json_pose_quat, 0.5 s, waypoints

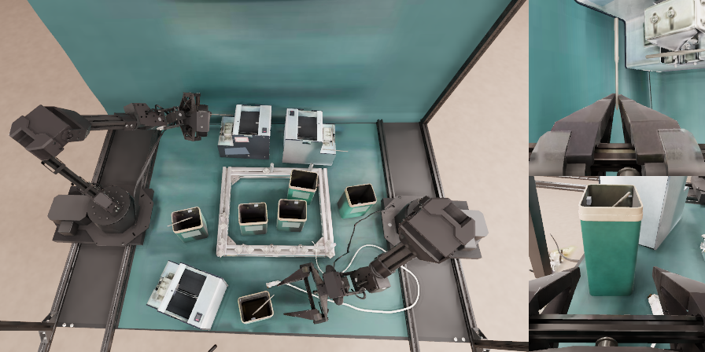R -234 -56 77, -24 96 -13, 97 24 1, 69. L 342 213 120, 58 -53 -61, -71 2 -70, 1. Camera -315 4 979, 45 1 -89, 4 -100 1
{"right": {"position": [-0.234, -0.056, 0.077], "rotation": [0.518, -0.461, -0.594, -0.408], "gripper": 0.069}, "left": {"position": [0.342, 0.213, 0.120], "rotation": [0.075, -0.550, 0.709, -0.435], "gripper": 0.001}}

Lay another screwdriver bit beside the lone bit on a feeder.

{"right": {"position": [-0.240, -0.049, 0.077], "rotation": [0.530, -0.454, -0.588, -0.409], "gripper": 0.070}, "left": {"position": [0.342, 0.213, 0.119], "rotation": [0.076, -0.550, 0.709, -0.434], "gripper": 0.000}}
